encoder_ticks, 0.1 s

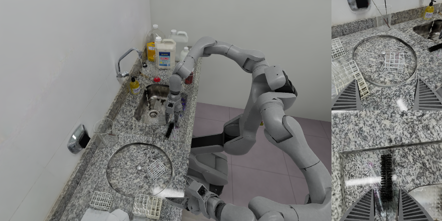R joints 12 -27 -95 -102 66 -72 29, 464 23 213, 3 20 -98, 99 -12 0, 50. L joints 149 47 -80 -122 -45 42 -59, 360 467 319, 67 -38 -64, -50 -87 0, 118. Camera 360 724 1153, 13 -64 -75, -98 -20 0
2184,1740,964,882,2800,1224,2383,50,3745,2580,1141,662,1538,2529,1376,118

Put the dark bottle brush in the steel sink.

2210,1752,906,897,2841,1276,2353,51,3745,2580,1141,662,1538,2529,1376,120
